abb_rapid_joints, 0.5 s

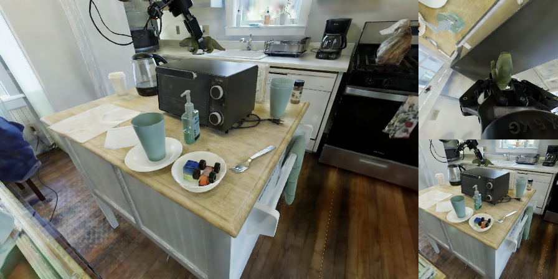R joints 37 22 -44 -104 -5 141 47, 712 -85 277, 32 -32 -89, 70 71 0, 41. Camera 98 -504 350, 70 46 -54, 53 -85 -4
MoveAbsJ [36.7,22.3,-43.8,-104.4,-5.2,141.0,47.2], vmax, fine, tool0;
g_MoveTo 41.0;

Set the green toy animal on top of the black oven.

MoveAbsJ [31.8,30.2,-39.5,-100.2,-0.4,144.6,44.2], vmax, fine, tool0;
g_MoveTo 0.5;
